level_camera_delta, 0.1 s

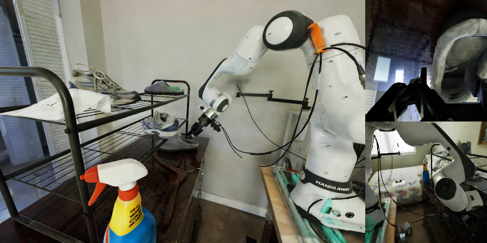R 57 335 827, -65 75 -7, 9 -2 -100, 55. Camera 405, 1 28 96, 100 -4 0

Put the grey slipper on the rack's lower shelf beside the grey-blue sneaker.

R498512501502501498499
